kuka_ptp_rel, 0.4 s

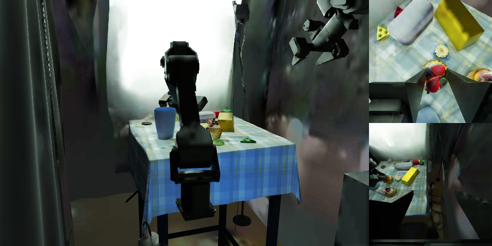R joints 0 70 72 -45 0 1, 348 -250 269, 75 0 -67, -1 -100 -1, 86. L joints -10 144 132 -55 21 38, 557 95 61, 30 -41 -86, -79 -61 2, 37. Camera -508 422 308, 93 -27 -24, -28 -96 0

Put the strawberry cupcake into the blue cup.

L: PTP_REL {A1 -0.47, A2 -6.42, A3 -3.69, A4 0.88, A5 -3.71, A6 -9.51}
L: GRIP(0.0)
